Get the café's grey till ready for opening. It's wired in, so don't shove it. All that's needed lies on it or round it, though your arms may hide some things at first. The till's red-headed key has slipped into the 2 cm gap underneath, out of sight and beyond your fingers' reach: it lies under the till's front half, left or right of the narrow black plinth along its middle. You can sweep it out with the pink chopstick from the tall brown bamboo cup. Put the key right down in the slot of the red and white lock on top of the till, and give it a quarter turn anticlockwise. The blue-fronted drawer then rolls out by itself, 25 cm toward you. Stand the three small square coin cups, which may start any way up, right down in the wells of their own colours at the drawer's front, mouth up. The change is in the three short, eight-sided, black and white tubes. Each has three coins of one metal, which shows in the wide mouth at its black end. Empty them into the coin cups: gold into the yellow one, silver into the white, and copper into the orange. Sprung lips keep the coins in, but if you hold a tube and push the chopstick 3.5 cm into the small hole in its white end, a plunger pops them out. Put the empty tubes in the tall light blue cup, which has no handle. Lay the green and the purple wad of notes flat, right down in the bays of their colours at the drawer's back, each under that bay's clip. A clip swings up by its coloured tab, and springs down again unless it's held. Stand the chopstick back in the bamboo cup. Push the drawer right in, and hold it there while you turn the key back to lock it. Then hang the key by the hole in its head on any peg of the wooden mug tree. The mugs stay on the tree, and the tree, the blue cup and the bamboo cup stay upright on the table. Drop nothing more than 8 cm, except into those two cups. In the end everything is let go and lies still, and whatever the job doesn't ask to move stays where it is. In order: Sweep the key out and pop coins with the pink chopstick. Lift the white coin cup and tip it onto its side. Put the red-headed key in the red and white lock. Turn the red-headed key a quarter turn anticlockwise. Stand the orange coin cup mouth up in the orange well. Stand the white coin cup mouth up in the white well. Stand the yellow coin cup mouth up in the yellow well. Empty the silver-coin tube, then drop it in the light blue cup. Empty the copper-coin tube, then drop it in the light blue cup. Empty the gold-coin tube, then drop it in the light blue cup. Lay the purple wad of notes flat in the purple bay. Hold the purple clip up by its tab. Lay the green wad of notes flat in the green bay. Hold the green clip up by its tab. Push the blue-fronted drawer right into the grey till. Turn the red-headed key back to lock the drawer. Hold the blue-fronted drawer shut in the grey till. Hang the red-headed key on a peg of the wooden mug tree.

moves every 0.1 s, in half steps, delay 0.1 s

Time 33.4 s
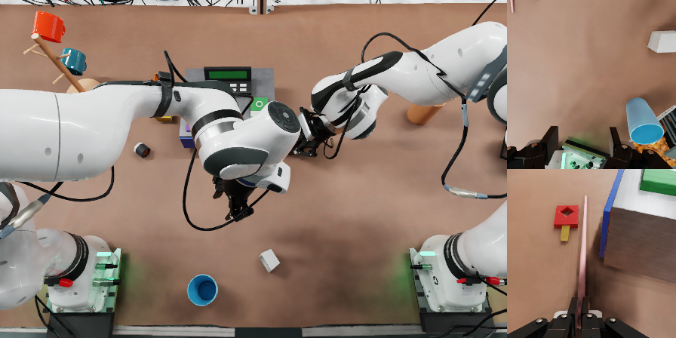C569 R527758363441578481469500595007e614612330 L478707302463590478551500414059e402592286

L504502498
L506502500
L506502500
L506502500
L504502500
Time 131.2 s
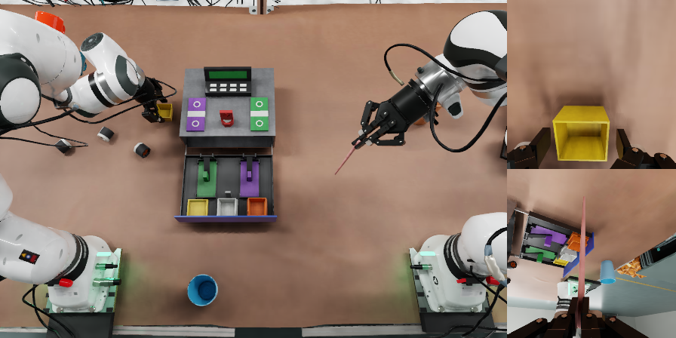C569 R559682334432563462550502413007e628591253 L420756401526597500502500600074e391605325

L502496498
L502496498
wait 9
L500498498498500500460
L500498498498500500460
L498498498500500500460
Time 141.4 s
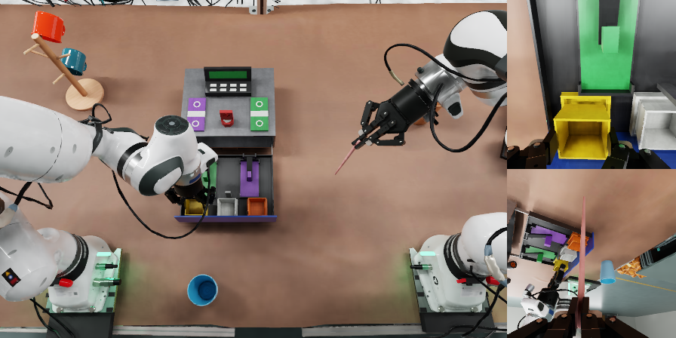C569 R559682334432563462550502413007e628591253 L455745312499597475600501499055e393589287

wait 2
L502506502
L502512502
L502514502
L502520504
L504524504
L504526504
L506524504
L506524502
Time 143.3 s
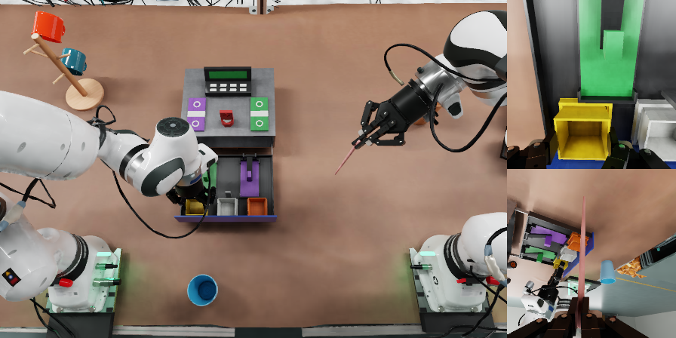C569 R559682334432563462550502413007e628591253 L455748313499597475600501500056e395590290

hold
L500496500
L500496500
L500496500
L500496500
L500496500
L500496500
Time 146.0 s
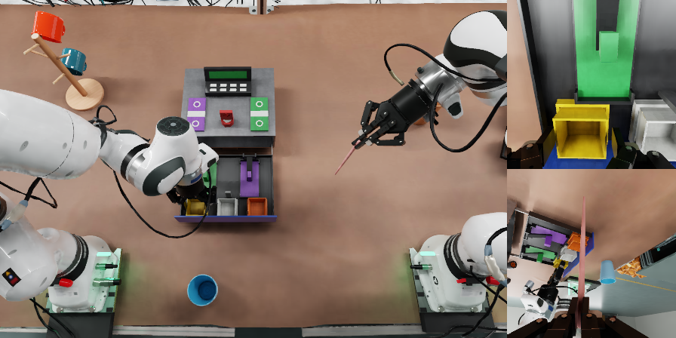C569 R559682334432563462550502413007e628591253 L455748313500597475600500499066e395590290

L474428558496510502500
L468430580498514502500
L460446594498516504500
L468468576500514506500
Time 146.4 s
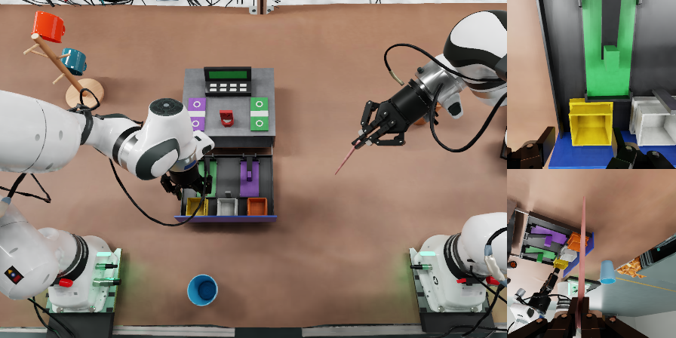C569 R559682334432563462550502413007e628591253 L452738319500596472600499496066e389589286

L462480572498514508500
L456484572498516508500
L446482582498518508500
L454488572498514508500
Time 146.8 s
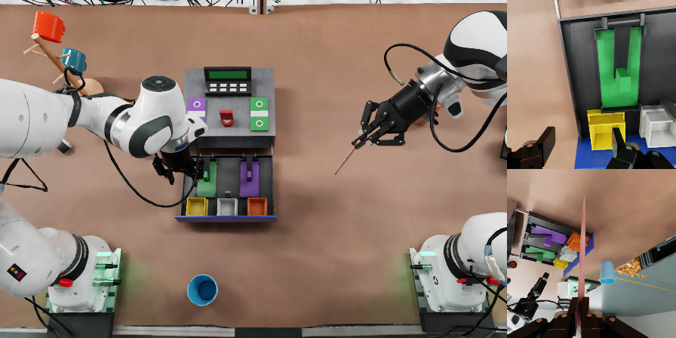C569 R559682334432563462550502413007e628591253 L447734328498595470599499489066e387588286

L448488572498512508493
L442490572498514508493
L432492578498516508493
L442496568498514508500
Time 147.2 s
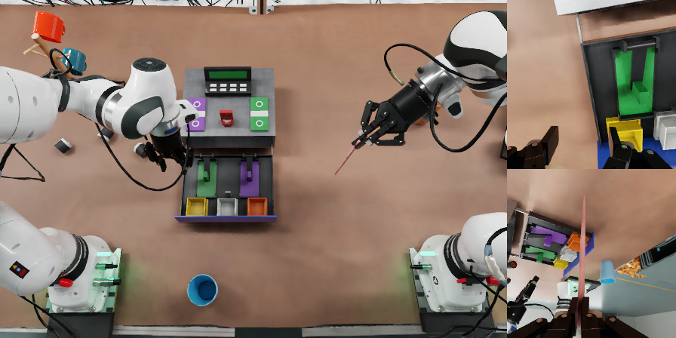C569 R559682334432563462550502413007e628591253 L439730337496595469599499484059e385588288

L438498568498512508500
L432500568498514510500
L422500574498516510500
L434504564498512510500
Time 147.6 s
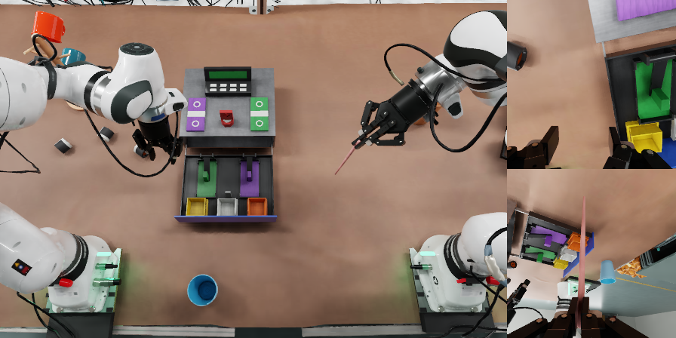C569 R559682334432563462550502413007e628591253 L431728344495594468598498478059e384588289

L430506564498512510500
L424510564498514512500
L414510570496516512500
L428512560496512510500
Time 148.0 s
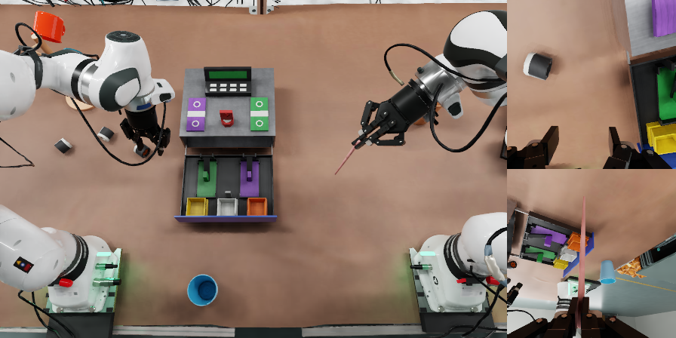C569 R559682334432563462550502413007e628591253 L421727351493594467596498473059e382588290

L424516562496512510500
L418520562496514512500
L406520566496516514500
L422520558496512512500
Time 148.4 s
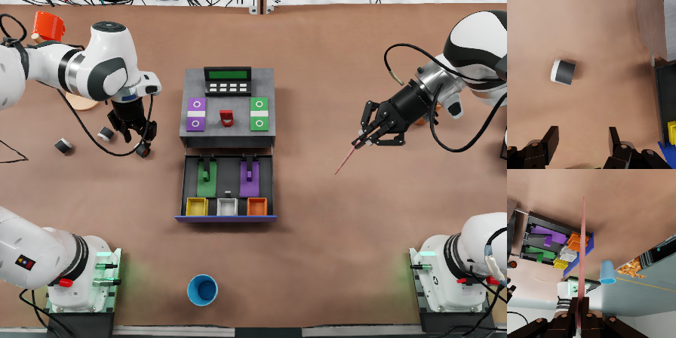C569 R559682334432563462550502413007e628591253 L411726356491594467595498468059e381588292

L418522558496512512500
L412524558496514512500
L400524560494516514500
L416522552494512512500
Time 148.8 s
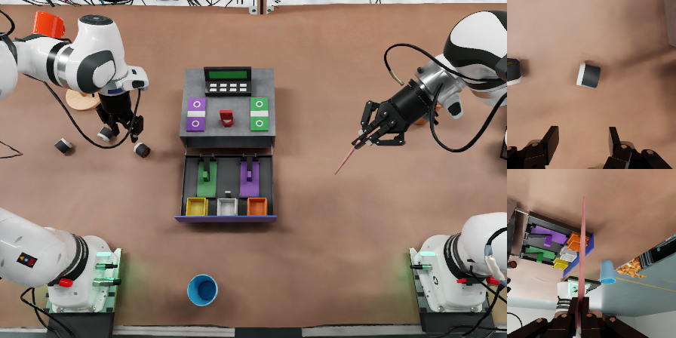C569 R559682334432563462550502413007e628591253 L401726361489593466593498464059e380589294

L412524550494512512500
L406528550494514514500
L394530552494516514500
L412528546496512514500
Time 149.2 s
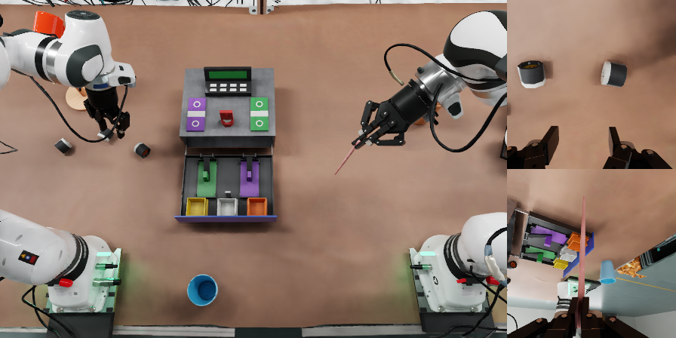C569 R559682334432563462550502413007e628591253 L390727365487593465591498459059e379590297

L408530544496512514500
L402532542496514514500
L392536544494518512500
L408534540496514512500
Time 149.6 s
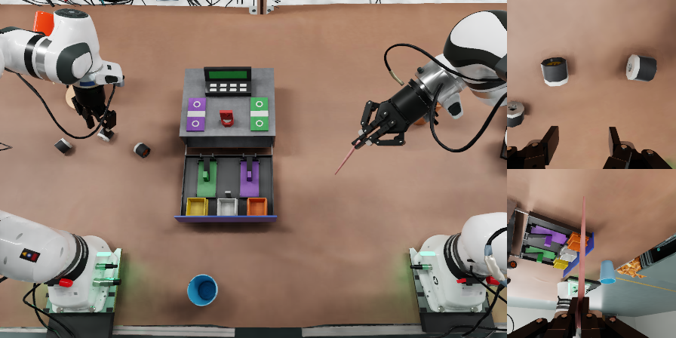C569 R559682334432563462550502413007e628591253 L379729368484592464589498455059e378590300

L404538538496514512500
L400542536498516514500
L390546534496518514500
L406542532498516512500
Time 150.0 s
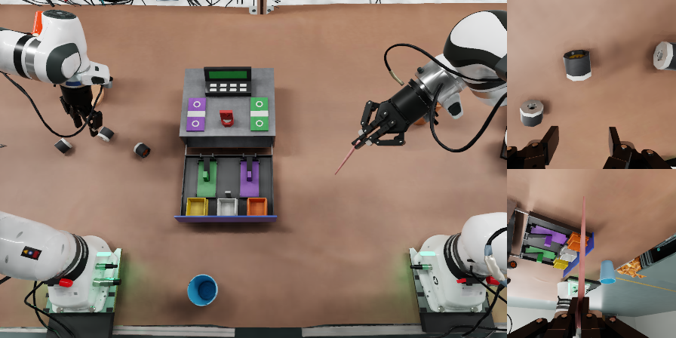C569 R559682334432563462550502413007e628591253 L368731369481591463586498450059e377591303

L404546524496516512500
L402550518496518512500
L396554512496520512500
L410550510496516512500
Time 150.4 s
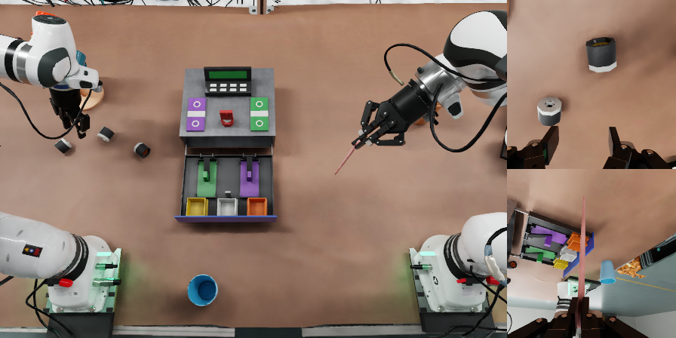C569 R559682334432563462550502413007e628591253 L357735370478590463583497445059e376593306

L418550504496516512500
L428548500498516512500
L436546500498516512500
L442542498498514510500
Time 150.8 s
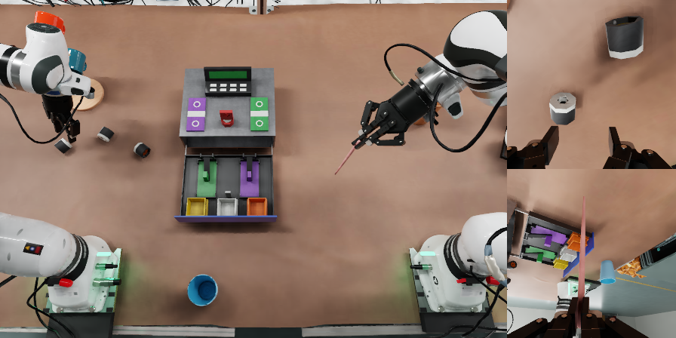C569 R559682334432563462550502413007e628591253 L348739368475589463580497440059e375594309

L446538500498512510500
L450534504498512510500
L452532506498510510500
L454530506500510510500
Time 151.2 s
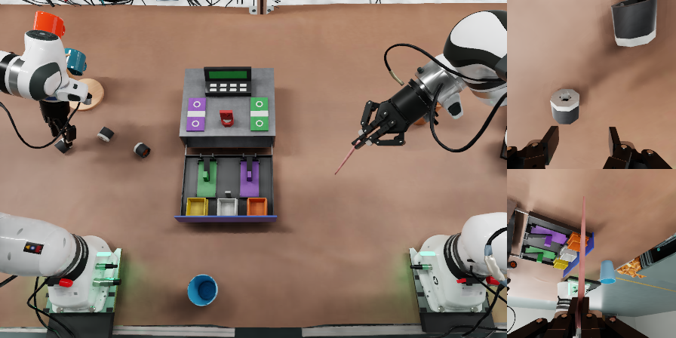C569 R559682334432563462550502413007e628591253 L344742366474589462579497438059e374594311

L454530506500510510500
L454530506500510510500
L458528506498510508500
L462526508498510508500
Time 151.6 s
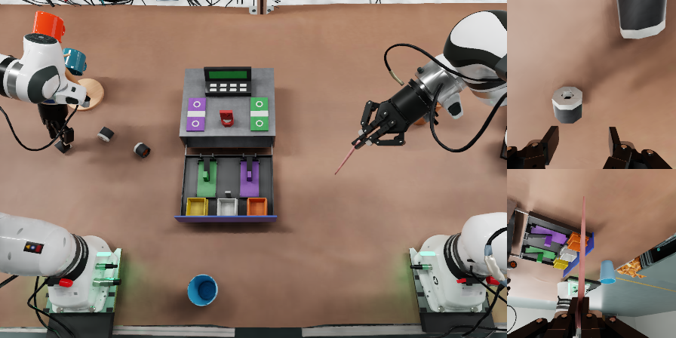C569 R559682334432563462550502413007e628591253 L342744365473589463578497437059e374595311

L466522512500508508500
L468522514500508510500
L470520512500508510500
L470520512500508510500
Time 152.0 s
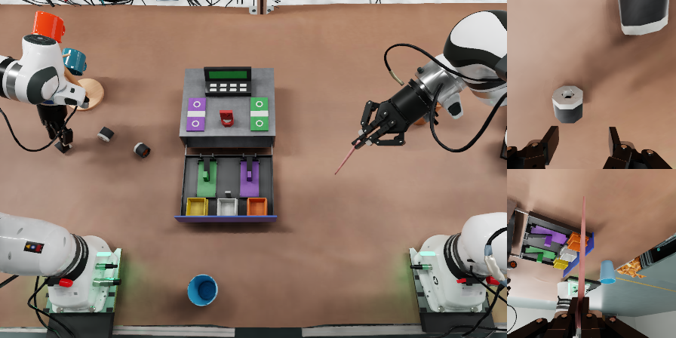C569 R559682334432563462550502413007e628591253 L341744365473589463577497436059e374595312

L476520510500504508500
L484514510500502506500
L490506510
L496500510
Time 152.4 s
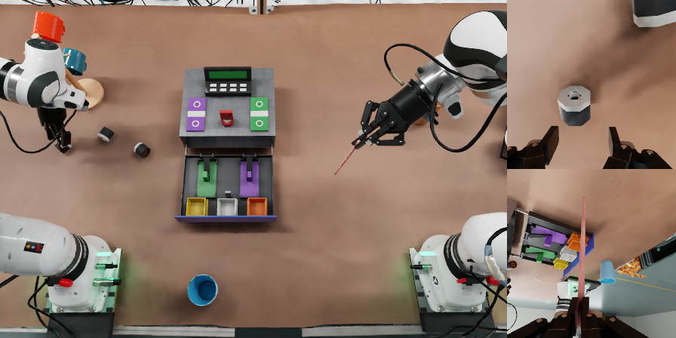C569 R559682334432563462550502413007e628591253 L338747365469588463575498434059e374596314

L500496508
L502494504
L504494500
L504496496
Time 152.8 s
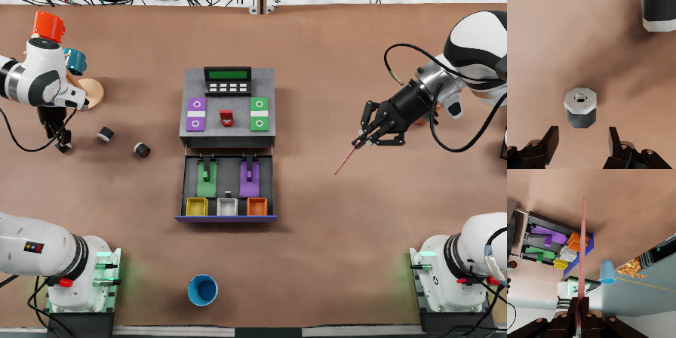C569 R559682334432563462550502413007e628591253 L337747367468588464575500434059e374597315

L502496496
L502496494
L500496494
L500496494
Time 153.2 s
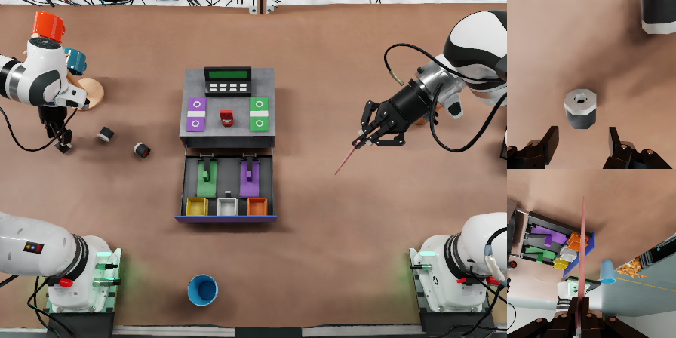C569 R559682334432563462550502413007e628591253 L337747367468588464575500434059e374597315

L502496494
L502498496
L502498498
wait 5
L500512500
L500526504
L500526504
L498538506
L498544510
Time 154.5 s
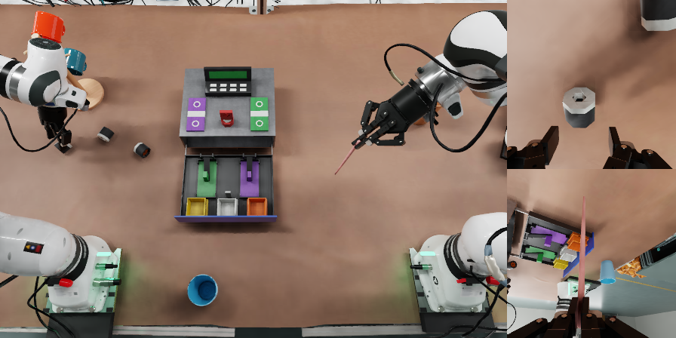C569 R559682334432563462550502413007e628591253 L337747366468587463575500434059e374597316

L498548512
L496546512
L496544514
L494540516
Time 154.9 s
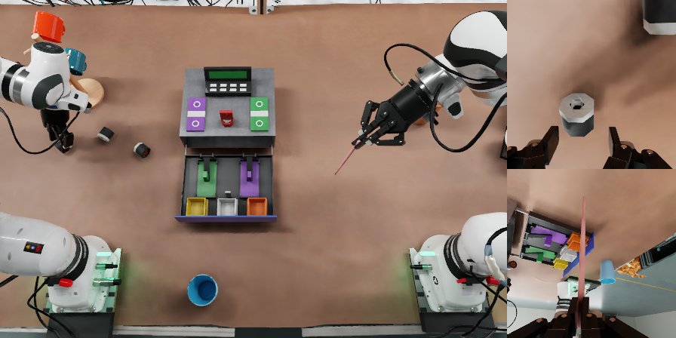C569 R559682334432563462550502413007e628591253 L337751366468587463575499433059e375599318

L494540518
L494540518
L494536518
L494532516
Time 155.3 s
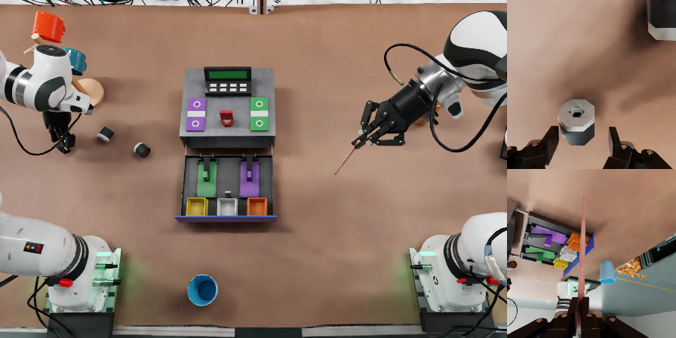C569 R559682334432563462550502413007e628591253 L337753366468587463574500433059e375600320

L496526516
L496524514
L496522514
L496522514
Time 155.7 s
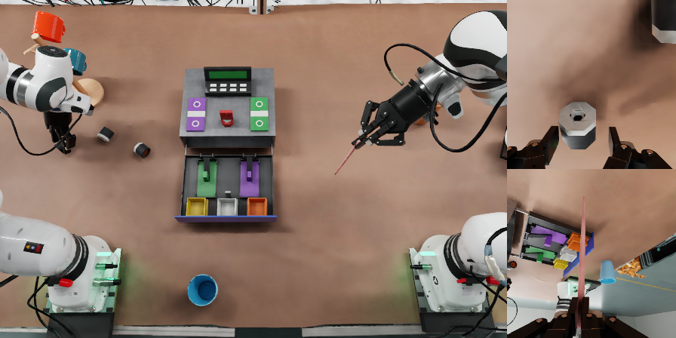C569 R559682334432563462550502413007e628591253 L337754367467587463574500433059e375601322

L496520512
L498516508
L500510504
L506504502
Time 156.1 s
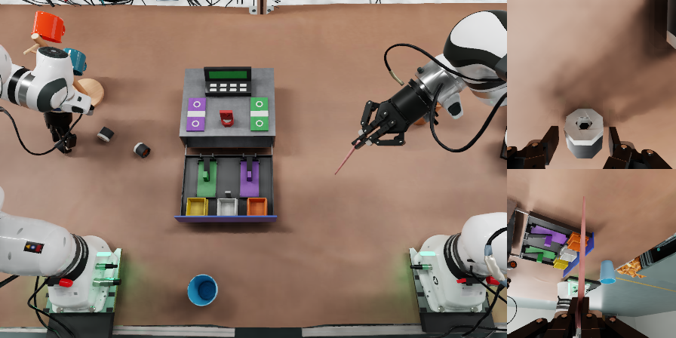C569 R559682334432563462550502413007e628591253 L336757368467587464575500433059e375602324

L508500500
L508496498
L506496498
L504496498
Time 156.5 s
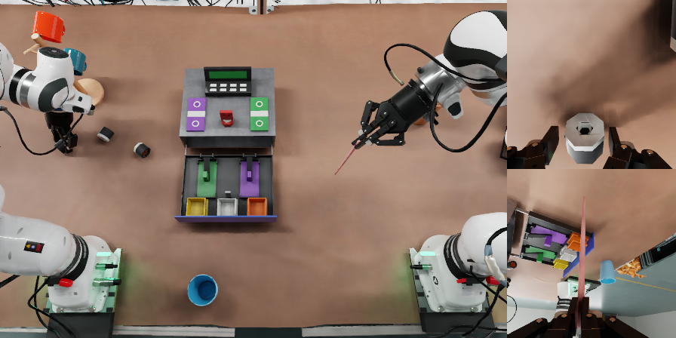C569 R559682334432563462550502413007e628591253 L336758368468587463575500434059e375603325

L502496498
L500494498
L500494498
L500494498
L502494498
L502494498
L502494498
L502494498
L502496498
L502496496
L500498494
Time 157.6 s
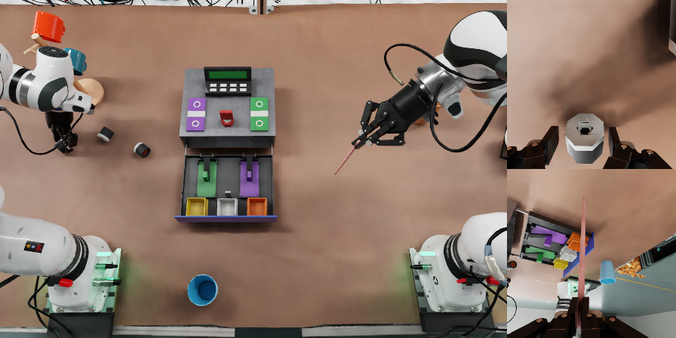C569 R559682334432563462550502413007e628591253 L336757369468588464575500434059e375603324

L500498494
L500500492
L500500494498502500460
L500500496500502500460
L500498498500502500460
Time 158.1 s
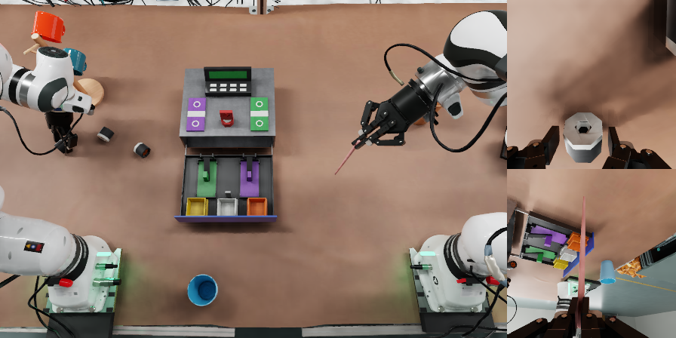C569 R559682334432563462550502413007e628591253 L337757368468588464575500434049e375603324

L500498500500500502460
L498500500500500502461
L498500502500500502461
L498500502500500502461
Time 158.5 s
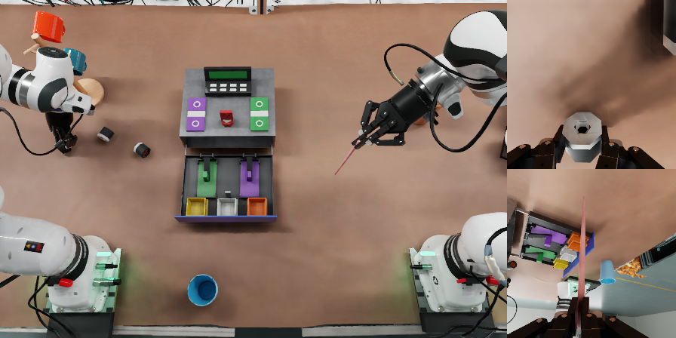C569 R559682334432563462550502413007e628591253 L337757368468588463575499434040e375602324

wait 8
R472494492 L504478490
R444488486500498500493 L510458478
R422484482500496500493 L514442468
R408480482 L536436482500510492490
R402478482498496496493 L554436500500516482490
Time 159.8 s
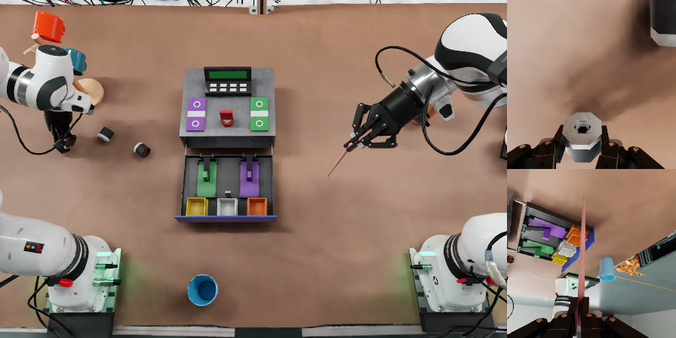C569 R552681331432562461552503415007e627591252 L338753366468587462575499434039e375600320

R404478486 L566444514498522474490
R402478488498498498493 L578450520496524470490
R400480490496498498493 L584456520496524466490
R402480490496498500493 L584460522494524466490
